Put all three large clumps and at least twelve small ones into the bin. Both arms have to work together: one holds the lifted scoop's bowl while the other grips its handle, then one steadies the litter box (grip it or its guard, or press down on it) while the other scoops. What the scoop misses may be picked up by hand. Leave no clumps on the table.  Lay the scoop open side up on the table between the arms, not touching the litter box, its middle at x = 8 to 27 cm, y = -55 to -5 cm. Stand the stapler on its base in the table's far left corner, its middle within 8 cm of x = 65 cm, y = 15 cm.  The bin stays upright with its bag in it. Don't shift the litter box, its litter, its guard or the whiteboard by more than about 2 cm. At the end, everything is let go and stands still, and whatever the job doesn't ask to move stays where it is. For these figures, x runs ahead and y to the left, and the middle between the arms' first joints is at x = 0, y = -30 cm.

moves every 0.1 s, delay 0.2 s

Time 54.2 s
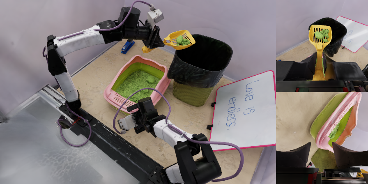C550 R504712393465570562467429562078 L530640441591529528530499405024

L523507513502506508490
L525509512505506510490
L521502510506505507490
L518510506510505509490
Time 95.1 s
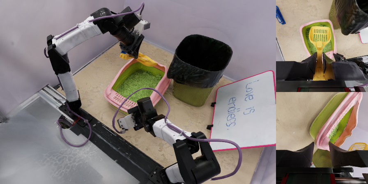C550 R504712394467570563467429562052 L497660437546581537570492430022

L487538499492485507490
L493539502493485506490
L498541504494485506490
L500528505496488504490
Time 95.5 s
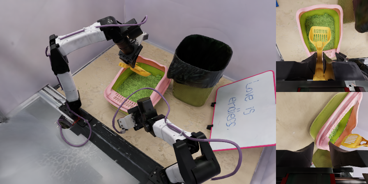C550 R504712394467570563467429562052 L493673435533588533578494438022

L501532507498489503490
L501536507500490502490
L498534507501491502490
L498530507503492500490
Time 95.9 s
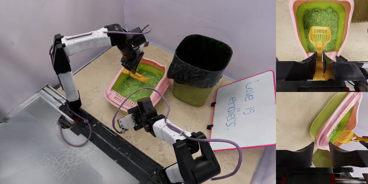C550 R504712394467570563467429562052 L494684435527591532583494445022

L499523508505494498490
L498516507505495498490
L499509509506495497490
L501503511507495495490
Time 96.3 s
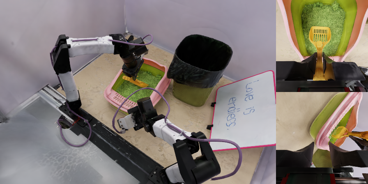C550 R504712394467570563467429562052 L494696436523592533585497448022

L498503509506496497490
L498502509505496498490
L498501509505496499490
L497501509504496500490
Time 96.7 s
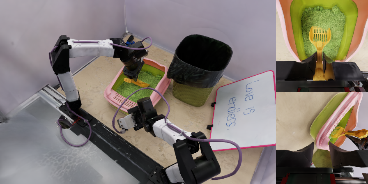C550 R504712394467570563467429562052 L495700438527589537586496449022

L496502510504496501490
L496502510503496501490
L494504510503496503490
L493507510502496504490
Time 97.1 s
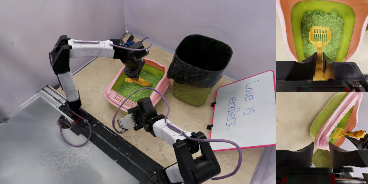C550 R504712394467570563467429562052 L497700440529587540586495450022

L492507508502497504490
L491506507501497505490
L491505505501497504490
L491504505501497504490
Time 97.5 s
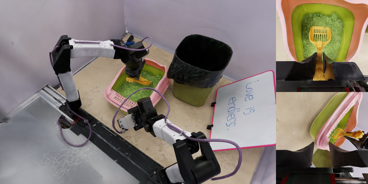C550 R504712394467570563467429562052 L498700441529586542587494451022

L491504505501498504490
L491504505501498504490
L491504504501498504490
L492504502500498504490
L493503499500499504490
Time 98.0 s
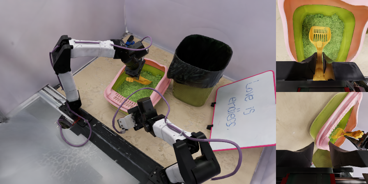C550 R504712394467570563467429562052 L498700442529586543587495452022

L494503498499500503490
L495502498
L496502497
L497501498
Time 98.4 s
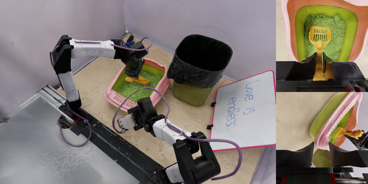C550 R504712394467570563467429562052 L497701443527586544588497453022

L498501498
L498501498
L499501498
hold
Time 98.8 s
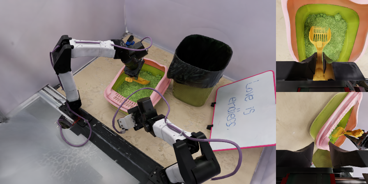C550 R504712394467570563467429562052 L496701443526586544588498453022

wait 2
L505500502501500499490
L511500506503501497490
L518502511505502496490
L525503515507503494490
L529505519509503494490
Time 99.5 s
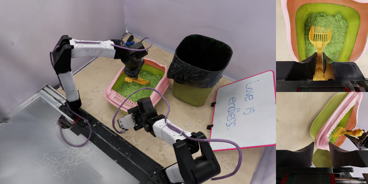C550 R504712394467570563467429562052 L496701443525586544588498452022

L529505520510502493490
L525503520510501492490
L521502520510500492490
L516500518511499491490
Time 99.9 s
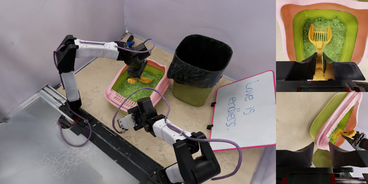C550 R504712394467570563467429562052 L501704446528584547587499450022

L512499517511498491490
L509497514513498490490
L508493512515497488490
L509487511519496485490
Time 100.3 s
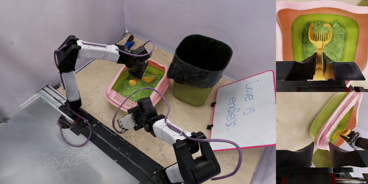C550 R504712394467570563467429562052 L502708448530581551587500450022

L510482511523495483490
L507478507524496484490
L504475503524496484490
L497476494519499489490
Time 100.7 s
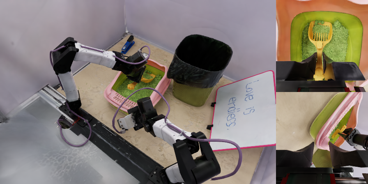C550 R504712394467570563467429562052 L500711448533575557587500450022

L494478483513501493490
L499477485509502494490
L501479478501503498490
L499483471494505503490
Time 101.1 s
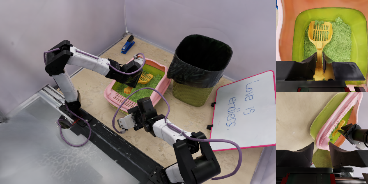C550 R504712394467570563467429562052 L496712443536565567585506448022

L501484475494504502490
L514479470488506502490
R502500501 L523478470483507502490
L526478478486505499490
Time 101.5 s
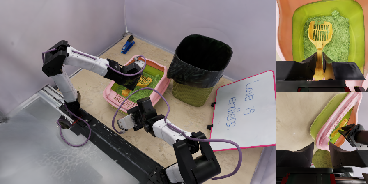C550 R503712394466570562467429562052 L494711437534570563582510444022

L529483484487504499490
L526488489488503499490
L530486493490502498490
L530484499493501495490
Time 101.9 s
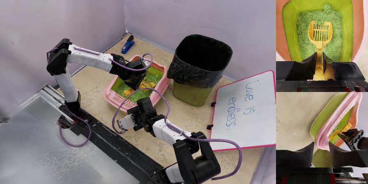C550 R503712394466570562467429562052 L498708431533580551579507439022

L525486504496499494490
L522487507497499493490
L522487507499499493490
L522487507499499493490
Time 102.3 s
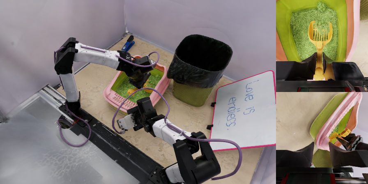C550 R503712394466570562467429562052 L503707431531584544578504438022

L521487505500500493490
L520487506501500493490
L519487508502500493490
L519487508502500493490
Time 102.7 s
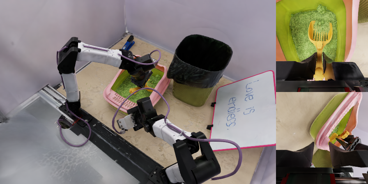C550 R503712394466570562467429562052 L505707432531585543579503439022

L519487507502500493490
L518487506502500493490
L517487505502500493490
L517486504502500493490
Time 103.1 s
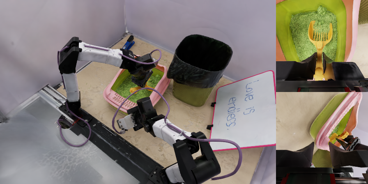C550 R503712394466570562467429562052 L506707433530585543579503439022

L517486504502500493490
L516487504502500493490
L512489503502500494490
L509493502501500496490
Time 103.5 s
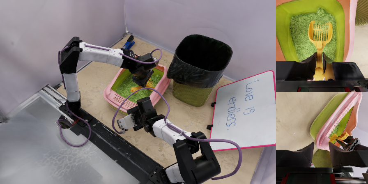C550 R503712394466570562467429562052 L507706433532584544579502439022

L505495501
L503496501
hold
hold
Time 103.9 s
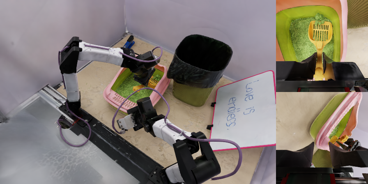C550 R503712394466570562467429562052 L510704434535582544579499439022

hold
L495502499498500503490
L491504497496500506490
L490505497492499508490
L488506497489499511490
L490508501489498510490
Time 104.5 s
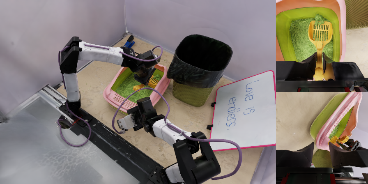C550 R503712394466570562467429562052 L510704434535583544579499439022

L492509503491498509490
L494510506493499506490
L497509507495500505490
L498508508497500504490
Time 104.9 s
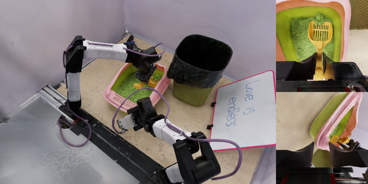C550 R503712394466570562467429562052 L511704437530587539581499441022

L500505509498501503490
L501505508498501503490
L503504508498501502490
L506504506499501502490
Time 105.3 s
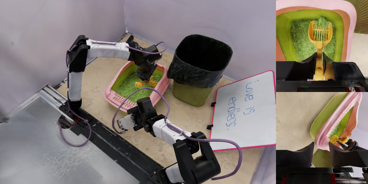C550 R503712394466570562467429562052 L512705441528588538582499442022

L507503502500502501490
L509504499503501498490
L511504499506501495490
L511505498509500492490
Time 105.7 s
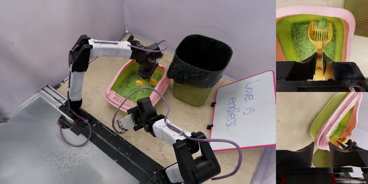C550 R503712394466570562467429562052 L513705443527589538581500442022

L510506498511500489490
R498501499 L506503498513499487490
R497501499 L505499498513498486490
R497501499 L504495499514498485490
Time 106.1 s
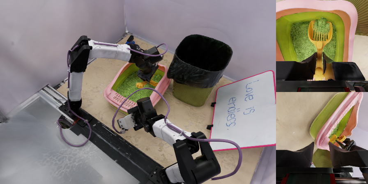C550 R504712394467570563467429562052 L513708442530586542581501441022

R498501499 L503491499515497485490
L501487499515497485490
L500484499516497485490
R498501499 L497484499515496485490
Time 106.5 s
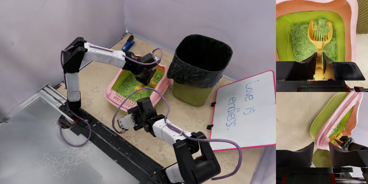C550 R504712394467570563467429562052 L512710440537578551580501441022

R498501499 L494485499515496486490
L488487496513496490490
L482488493511497493490
L474484489508499498490
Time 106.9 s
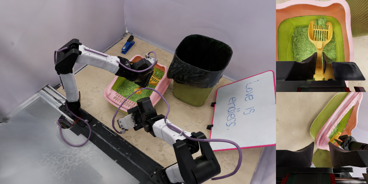C550 R504712394467570563467429562052 L511708439544567560581499442022

L467481487506500501490
L464474485504501502490
L459474483502502505490
L464486487501501506490
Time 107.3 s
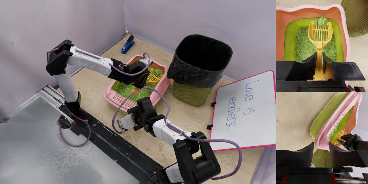C550 R503712394466570563467429562052 L507703435548560564581499441022

L469484489501502506490
L475478489501504504490
L479474489501504502490
L485460490502507498490
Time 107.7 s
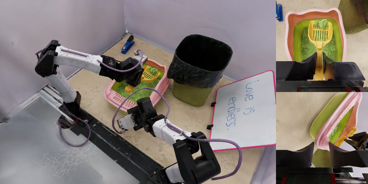C550 R503712394466570563467429562052 L500695432549560563579501438022

L489455491503508497490
L490453490503510497490
L492467490502509499490
L491468490502510499490
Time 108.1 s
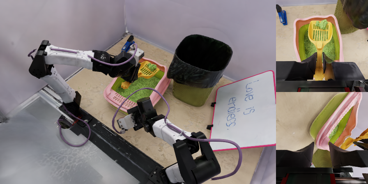C550 R503712394466570563467429562052 L497683430554557562576500435022

L491467490503511500490
L491459489503513499490
L493464490502511499490
L492464490502511498490
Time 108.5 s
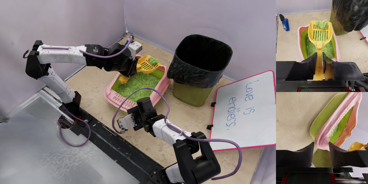C550 R503712394466570563467429562052 L496672429560553559570499429022

L491466489503511500490
L491461488503513500490
L492467490503511499490
L492467490503510498490
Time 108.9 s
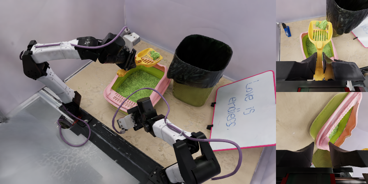C550 R503712394466570563467429562052 L495660427567549555564499423022

L492472491503510499490
L493471491502509499490
L495473492502509498490
L496480492501507499490
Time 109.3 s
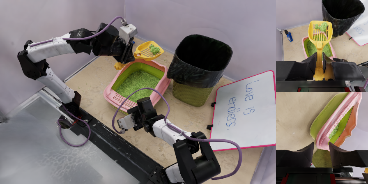C550 R503712394466570563467429562052 L494648426573545552558499419022

L497487494501506500490
L498490494501505500490
L500492495501504500490
L501493495501504500490
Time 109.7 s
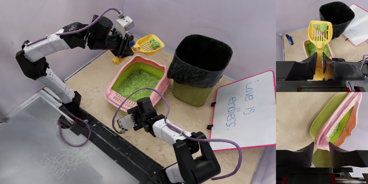C550 R503712394466570563467429562052 L493640425577541549554499416022

L501493496501503500490
L501493496501503499490
L501493496500503499490
L501496496
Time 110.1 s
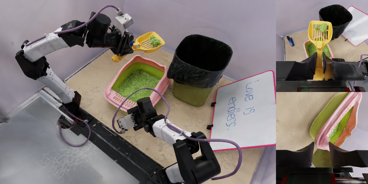C550 R503712394466570563467429562052 L493637425578539548553500415022

L501497496
L502500495
L502501495
L502501496
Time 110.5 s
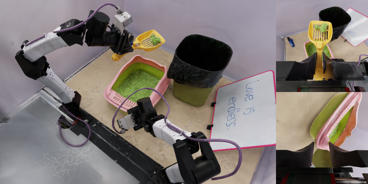C550 R503712394466570563467429562052 L493636425579538548553499415022

L501501496
L500501497
L500500498
hold
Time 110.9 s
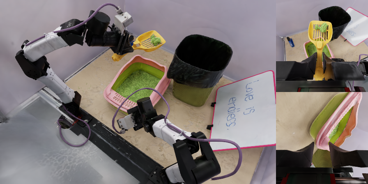C550 R503712394466570563467429562052 L493636425579539547552499414022

hold
hold
hold
hold
hold
